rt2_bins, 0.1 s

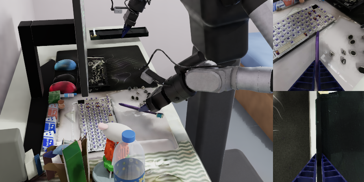R 210 -644 53, 50 -1 -87, -1 -100 1, 12. L 251 90 45, 61 -48 -63, -62 -78 0, 9. Camera 444 1051 688, -16 -85 -50, -98 18 0

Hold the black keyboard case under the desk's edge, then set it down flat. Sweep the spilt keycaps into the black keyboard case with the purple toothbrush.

0 120 133 129 128 126 139 255 130 123 128 129 129 120 255
